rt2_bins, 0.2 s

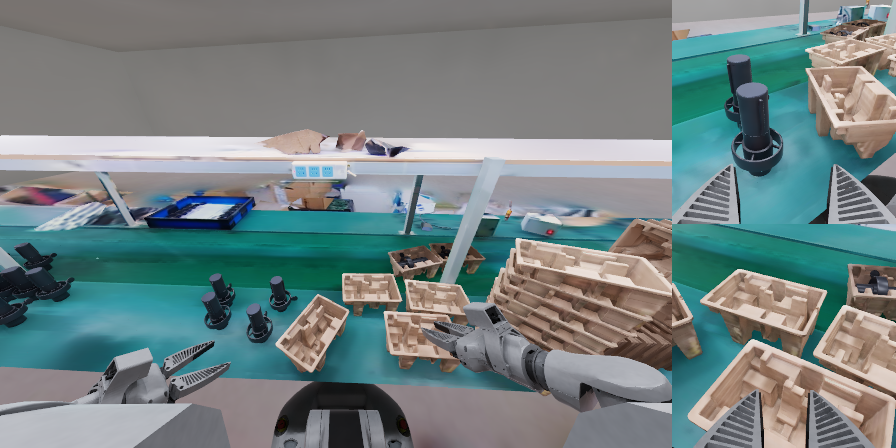R 211 -250 191, 68 29 -67, 39 -92 0, 39. L 156 349 156, 69 -53 -50, -61 -79 0, 79. Base. Head 0 30. Camera -117 26 729, 86 0 -50, 0 -100 0

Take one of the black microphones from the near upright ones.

0 128 128 128 128 128 128 173 128 128 128 128 128 128 86 136 129 128 128 128
